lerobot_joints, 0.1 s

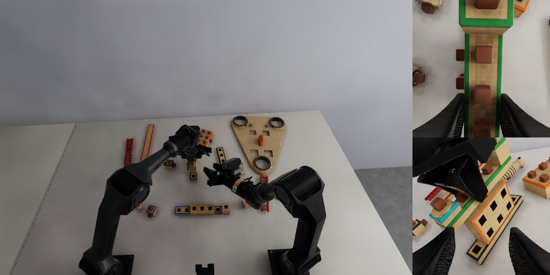R joints 28 111 -29 -18 -58 29, 348 -49 112, 68 68 -27, 55 -72 -42, 50. L joints -38 129 -108 9 63 -39, 415 28 109, 27 0 -96, -3 -100 0, 31. Camera -96 -35 887, 62 0 -79, -3 -100 -3
{"right_j1.pos": 28.1, "right_j2.pos": 110.9, "right_j3.pos": -29.2, "right_j4.pos": -18.3, "right_j5.pos": -58.5, "right_j6.pos": 29.4, "right_grip.pos": 50, "left_j1.pos": -37.6, "left_j2.pos": 128.5, "left_j3.pos": -107.6, "left_j4.pos": 8.7, "left_j5.pos": 63.0, "left_j6.pos": -39.2, "left_grip.pos": 31}

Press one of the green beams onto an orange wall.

{"right_j1.pos": 28.1, "right_j2.pos": 110.9, "right_j3.pos": -29.2, "right_j4.pos": -18.3, "right_j5.pos": -58.5, "right_j6.pos": 29.4, "right_grip.pos": 50, "left_j1.pos": -37.9, "left_j2.pos": 128.8, "left_j3.pos": -107.0, "left_j4.pos": 6.4, "left_j5.pos": 62.7, "left_j6.pos": -38.9, "left_grip.pos": 0}
